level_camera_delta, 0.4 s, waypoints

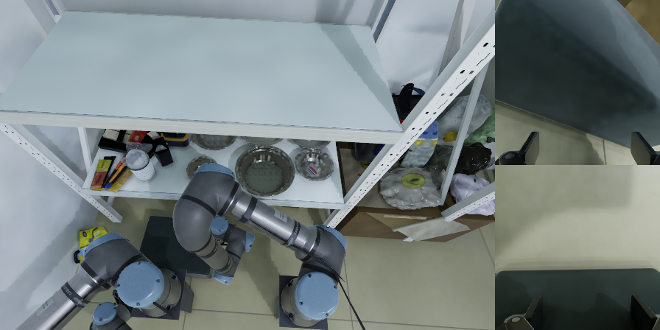R -136 1358 342, -12 99 -5, -10 -6 -99, 84. L -413 1371 176, 50 52 70, 76 -65 -6, 86. Camera 1029, 1 85 52, 100 -2 0

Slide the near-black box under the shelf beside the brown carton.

R469500505501498503501 L500500500500500500499
